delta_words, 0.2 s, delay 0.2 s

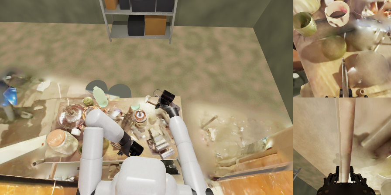R 78 1169 585, -20 95 23, -45 11 -88, 25. L -185 1172 246, -46 87 18, 48 7 87, 14. Camera 1189, 0 87 49, 100 1 0

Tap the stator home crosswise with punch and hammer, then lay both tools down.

R left 1 up 10 near 1 tipaway 0 close 25 L right 1 up 10 tipright 1 close 14
